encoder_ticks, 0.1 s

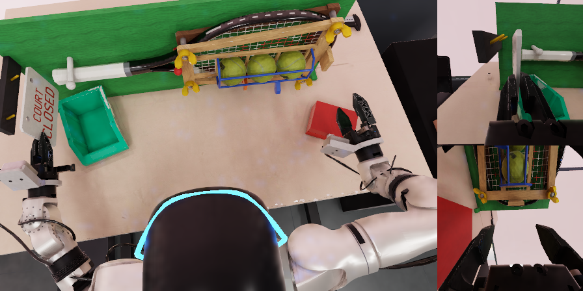R joints -67 -96 122 5 10 -14 -68, 300 -326 140, 99 14 2, -2 -2 100, 69. L joints 4 30 40 -11 -37 13 -26, 292 345 158, 99 5 10, 4 -100 5, 5. Camera 59 -4 692, 31 -4 -95, -11 -99 0
1290,953,3439,2105,2160,1887,1279,69,2093,2386,2506,1927,1631,2196,1749,5

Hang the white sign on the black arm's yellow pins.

1290,953,3439,2105,2160,1887,1279,71,2065,2399,2492,1957,1654,2164,1735,0
